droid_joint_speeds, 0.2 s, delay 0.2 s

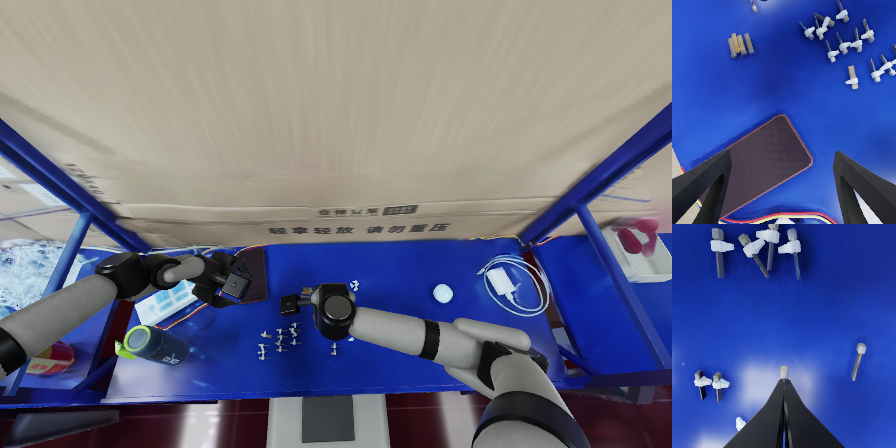R joints -30 30 -70 -120 -41 74 -82, 312 -8 37, -15 9 -99, 99 2 -14, 0. L joints -55 71 -72 -104 3 -15 -52, 371 188 125, -4 -46 -88, -89 41 -18, 65. Camera 139 -16 800, 51 -3 -86, -3 -100 1

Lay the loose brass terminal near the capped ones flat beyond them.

[-0.33, -0.27, 0.08, 0.95, 0.86, -0.56, -0.60, 1.00, 0.00, 0.00, 0.00, 0.00, 0.00, 0.00, 0.00, 0.26]
